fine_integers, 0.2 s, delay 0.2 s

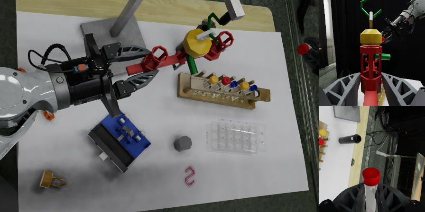R 419 -394 338, 71 22 -67, 66 13 74, 15. L 381 -47 300, 26 -96 0, -96 -26 0, 29. Camera 149 203 924, 22 -38 -90, -10 -93 37
41901,-39371,33809,15685,19676,9185,1467,38056,-4658,30036,14052,-10727,14024,2900

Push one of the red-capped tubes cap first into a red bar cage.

45424,-38490,33726,12651,19754,8913,0,38082,-4635,30037,14074,-10715,14042,52
